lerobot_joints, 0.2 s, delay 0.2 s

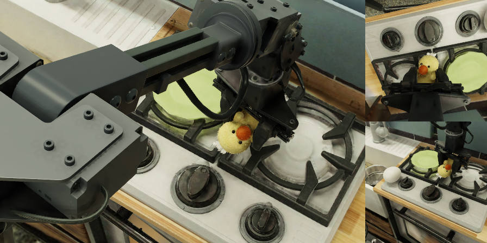R joints -7 11 18 2 59 3, 312 -37 60, -2 1 -100, 22 98 1, 33. Camera -3 -145 590, 45 27 -85, 51 -86 0
{"j1.pos": -7.0, "j2.pos": 11.3, "j3.pos": 18.2, "j4.pos": 2.4, "j5.pos": 59.2, "j6.pos": 3.3, "grip.pos": 59}

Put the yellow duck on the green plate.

{"j1.pos": -7.1, "j2.pos": 9.7, "j3.pos": 18.4, "j4.pos": 1.9, "j5.pos": 59.1, "j6.pos": 3.6, "grip.pos": 25}
